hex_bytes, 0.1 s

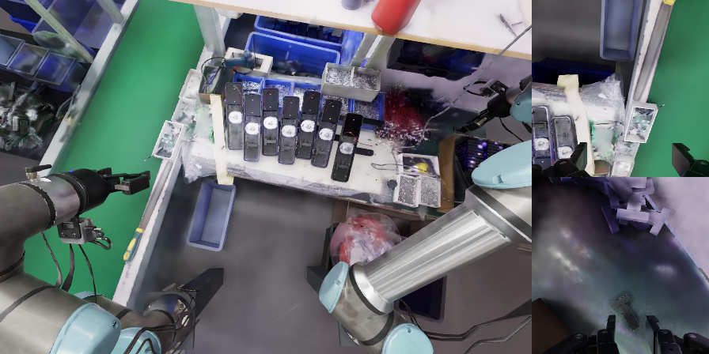R 781 729 391, 6 100 -3, 78 -3 63, 34. L -319 490 134, 4 88 48, -100 0 8, 87. Camera 767, 1 97 25, 100 -1 0

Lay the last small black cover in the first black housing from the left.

8087F984D7F87CF639B81800800800800800800013
